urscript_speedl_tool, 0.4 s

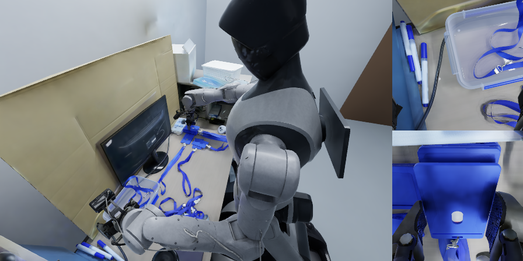R -41 807 1089, 1 100 0, 30 0 95, 64. L -291 639 315, -65 61 45, 55 -3 83, 121. Camera 856, 0 61 79, 100 0 0

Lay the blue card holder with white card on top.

speedl(in_tool([0.001, 0.000, -0.031, 0.00, 0.01, 0.00]), a=5) # right
rq_move(131) # right
speedl(in_tool([0.000, 0.000, 0.000, 0.00, 0.00, 0.00]), a=5) # left
rq_move(0) # left
